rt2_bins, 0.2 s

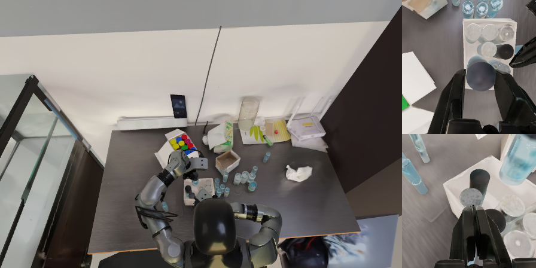R 248 65 98, 56 63 -53, 74 -67 -1, 0. L 325 70 177, -3 -34 -94, -100 3 3, 29. Camera -84 49 1092, 57 -1 -82, -3 -100 0

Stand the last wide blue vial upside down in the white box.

0 128 127 122 128 128 128 255 129 129 126 128 128 156 197
